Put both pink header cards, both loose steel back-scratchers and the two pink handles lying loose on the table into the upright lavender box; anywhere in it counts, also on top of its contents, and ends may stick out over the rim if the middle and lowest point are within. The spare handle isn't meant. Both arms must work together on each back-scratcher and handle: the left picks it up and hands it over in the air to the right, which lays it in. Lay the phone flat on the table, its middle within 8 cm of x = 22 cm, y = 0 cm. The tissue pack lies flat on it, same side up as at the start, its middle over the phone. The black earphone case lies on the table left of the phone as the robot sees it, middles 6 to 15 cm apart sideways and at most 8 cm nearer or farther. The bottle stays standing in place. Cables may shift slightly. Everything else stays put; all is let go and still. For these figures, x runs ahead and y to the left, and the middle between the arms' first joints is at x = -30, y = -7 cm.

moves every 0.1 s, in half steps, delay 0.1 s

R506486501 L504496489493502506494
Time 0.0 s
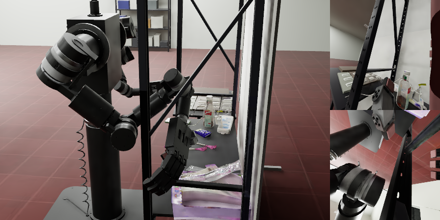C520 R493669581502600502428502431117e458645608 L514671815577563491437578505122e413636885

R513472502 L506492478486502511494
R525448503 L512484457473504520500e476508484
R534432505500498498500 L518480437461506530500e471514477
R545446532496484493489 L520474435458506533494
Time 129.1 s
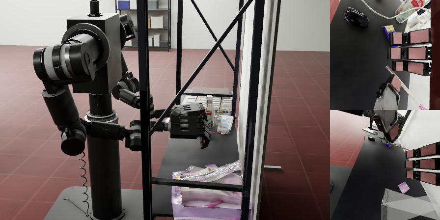C520 R532684691551487585564571472066e398655633 L547704738561535429434474430005e429662795

R540450455520534510494 L511450424447494509500
R545450452524530509492 L511450424447494509500
R551452449526526509494 L511450424447494509500e523488471
R557450448530524508491 L511448422447496509500e527488474
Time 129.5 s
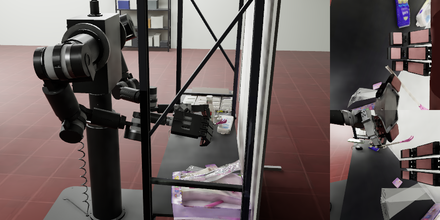C520 R541674681571480568552580470051e399647647 L549694722564509423440443444005e431659786

R561450447530524508494 L513444422447496509500
R560450451528522507492 L511444422447496509500
R554464485521516504500 L509448425449498510500
R548478515515512501495 L508450429451498512500e530484476
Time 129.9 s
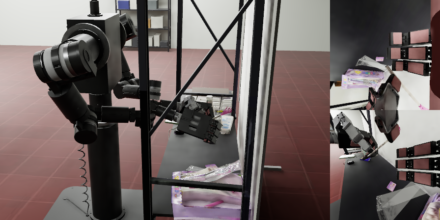C520 R553664670583473549542588479039e410648646 L551682705566482427446421470005e435656780

R537496550506506501500 L506464450467498507500e533492489
R530508578 L506476468480498504500
R524510577 L503490485490500502500
R521508565 L501496496e518504511
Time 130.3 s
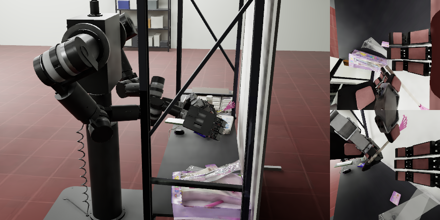C520 R560664682585471544540590481034e422647644 L553675696568470434450414488005e440654777

R516506548 Le522504516
R511504535
R506502517
R503498505
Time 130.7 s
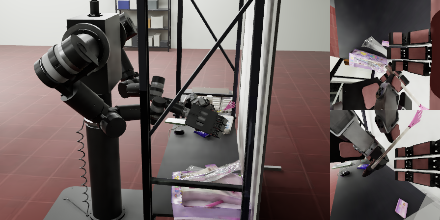C520 R563666691585471545541589481034e431646643 L553675695568469434450414489005e442655778

hold
hold
hold
hold
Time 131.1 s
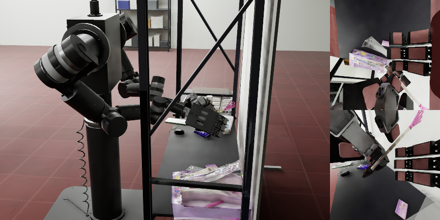C520 R563666691585471545541589481034e431646643 L553675695568469434450414489005e442655778

R500502500
R502502500
R502502498500500500489
R500502500500500500489
R500502500500500500494e508506488
R500500500500500500491e510506488
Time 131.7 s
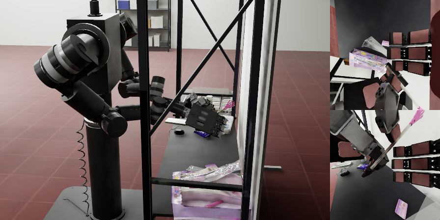C520 R563666691585471545540589481019e432646642 L553675695568469434450414489005e442655778

hold
hold
hold
hold
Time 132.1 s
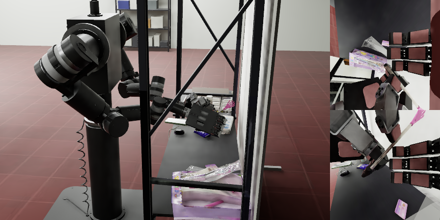C520 R564666691585471545541589481014e433647641 L553675695568469434450414489005e442655778

hold
hold
hold
hold
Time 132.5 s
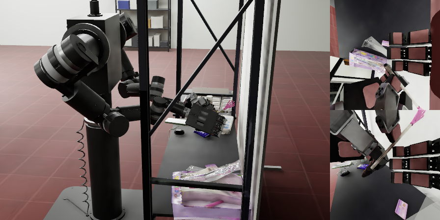C520 R564666691585471545541589481014e433647641 L553675695568469434450414489005e442655778

R500500500500500500494
R500500500500500500494
R500500500500500500505
hold
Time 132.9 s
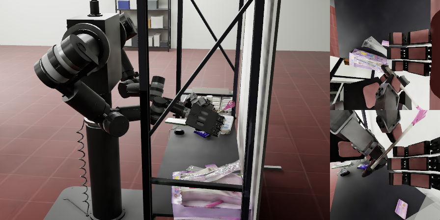C520 R564666691585471545541589481005e433647641 L553675695568469434450414489005e442655778

Re510504488
Re510504488
hold
hold
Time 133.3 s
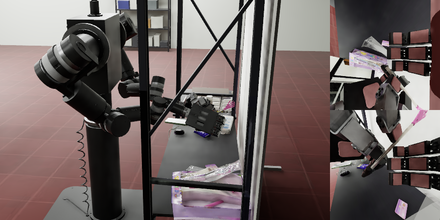C520 R564666691585471545541589481005e434647640 L553675695568469434450414489005e442655778

hold
hold
hold
hold
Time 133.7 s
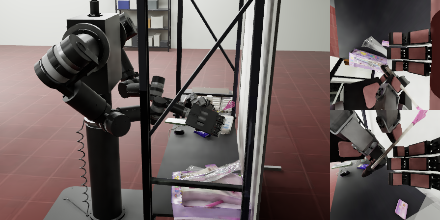C520 R564666691585471545541589481005e434647640 L553675695568469434450414489005e442655778

hold
L500500500500500500518
L500500500500500500518
L500500502500500500519
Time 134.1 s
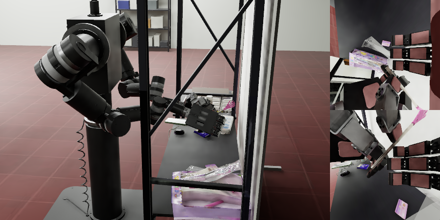C520 R564666691585471545541589481005e434648639 L553675695568469434450414489021e443655779

L500500502500500500513e519504513
R499498494e507508482 L497492535502500500505e512516540
R497496486e505512476 L497484568
R488490449496500501500 L489490578512504498505
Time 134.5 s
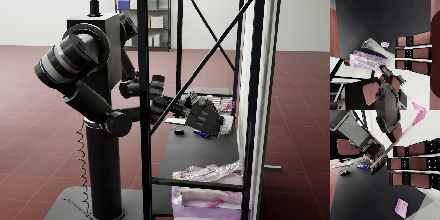C520 R563666690585471545540589481005e434649637 L553673700568470433450414488037e443657784

R479490416493502504500 L484492575524510495500
R476500393480508512500 L479492567533514493506
R474506381466512521500 L474494562541516492506
R473506377460516524500 L471496561543518491506
